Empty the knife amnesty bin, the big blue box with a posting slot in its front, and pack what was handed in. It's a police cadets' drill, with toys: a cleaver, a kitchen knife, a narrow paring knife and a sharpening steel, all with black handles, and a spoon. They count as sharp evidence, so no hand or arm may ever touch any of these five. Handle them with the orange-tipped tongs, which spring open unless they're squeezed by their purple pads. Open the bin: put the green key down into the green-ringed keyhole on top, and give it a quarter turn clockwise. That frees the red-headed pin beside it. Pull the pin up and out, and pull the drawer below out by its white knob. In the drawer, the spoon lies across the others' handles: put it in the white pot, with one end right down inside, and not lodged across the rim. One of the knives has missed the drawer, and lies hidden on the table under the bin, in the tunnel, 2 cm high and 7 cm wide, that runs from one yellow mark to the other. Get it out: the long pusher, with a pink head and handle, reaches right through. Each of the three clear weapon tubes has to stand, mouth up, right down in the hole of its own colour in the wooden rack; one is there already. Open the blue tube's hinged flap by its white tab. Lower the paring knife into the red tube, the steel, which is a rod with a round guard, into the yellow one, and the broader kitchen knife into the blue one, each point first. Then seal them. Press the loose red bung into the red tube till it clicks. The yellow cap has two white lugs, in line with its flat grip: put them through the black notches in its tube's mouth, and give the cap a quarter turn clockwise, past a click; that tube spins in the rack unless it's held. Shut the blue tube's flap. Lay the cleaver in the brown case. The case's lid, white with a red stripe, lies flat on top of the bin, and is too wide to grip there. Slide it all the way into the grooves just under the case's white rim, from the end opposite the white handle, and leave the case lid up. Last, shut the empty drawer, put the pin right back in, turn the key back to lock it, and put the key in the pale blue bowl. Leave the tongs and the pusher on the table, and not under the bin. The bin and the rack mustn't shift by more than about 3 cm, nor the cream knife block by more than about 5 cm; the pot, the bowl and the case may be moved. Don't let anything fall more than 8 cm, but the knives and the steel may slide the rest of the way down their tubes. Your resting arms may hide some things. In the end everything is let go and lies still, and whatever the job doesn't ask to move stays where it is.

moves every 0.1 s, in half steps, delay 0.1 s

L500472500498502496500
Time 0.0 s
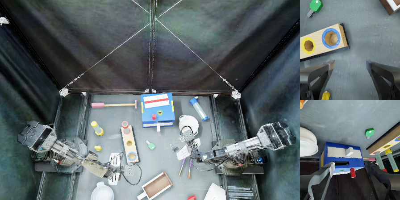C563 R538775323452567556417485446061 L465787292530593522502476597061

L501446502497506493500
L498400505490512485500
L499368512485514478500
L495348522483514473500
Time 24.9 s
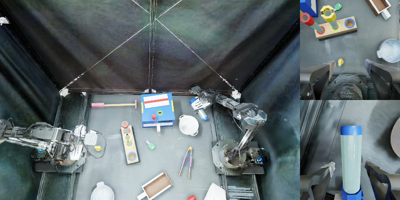C563 R586807382503600500410503456061 L434744307544590501500499600058

hold
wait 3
R500500500500500500460
R500500500500500500460
R500500500500500500460
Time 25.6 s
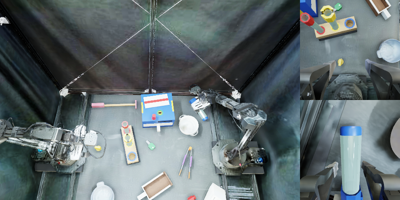C563 R586808382503600500411503455042 L434744307544590501500499600058

R500500500500500500464
R500500500500500500464
R500500500500500500464
R501474502
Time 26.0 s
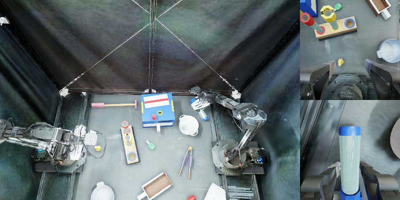C563 R586808382503600500411503455038 L434744307544590501500499600058

R504450503503502501490
R511438510515504504490
R517434523531506510490
R523434525546506513490
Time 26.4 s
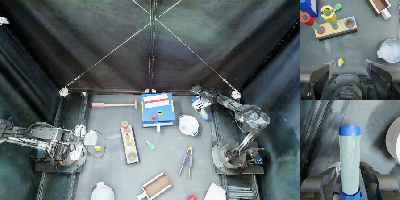C563 R587802381503600503411504455038 L434744307544590501500499600058

R531434527557508517490
R516424528563504521490
R506418526565500520490
R483410519564494523490
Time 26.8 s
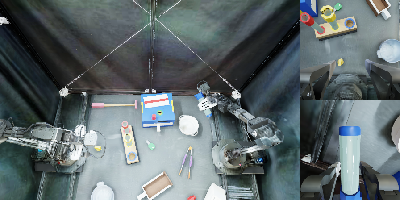C563 R590791386493594534410509458038 L434744307544590501500499600058

R464408513563488525490
R439404498561478526490
R423402488558472528490
R406406469551466529490
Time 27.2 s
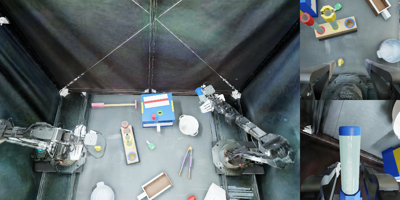C563 R583775387476573564412512453038 L434744307544590501500499600058

R395408457549462528490
R386416437542456529490
R383422425536454529490
R383434412529452528490
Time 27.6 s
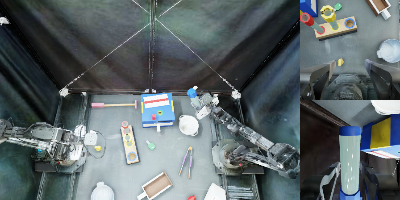C563 R564760378449548572424515436038 L434744307544590501500499600058

R386442404524450528490
R390454390518450525490
R394462384516448524490
R400470377510448522490
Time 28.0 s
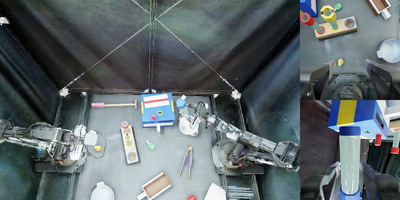C563 R543751360423529557445515418038 L434744307544590501500499600058

R405482375507450519490
R410496370503450516490
R411502368501450517490
R411512369499452516490
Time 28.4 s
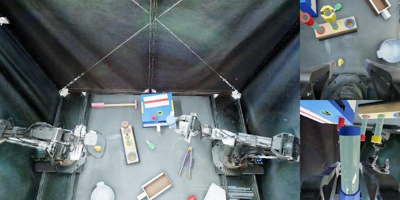C563 R527749336406518530472515405038 L434744307544590501500499600058

R410516370496452515490
R403524380493456517490
R396532388492458520490
R385544411489464523490
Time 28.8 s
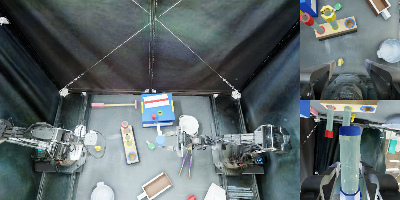C563 R511755313401511502499512401038 L434744307544590501500499600058

R378552430486468527490
R375554464482476533490
R379554491482482537490
R403544511486488535490
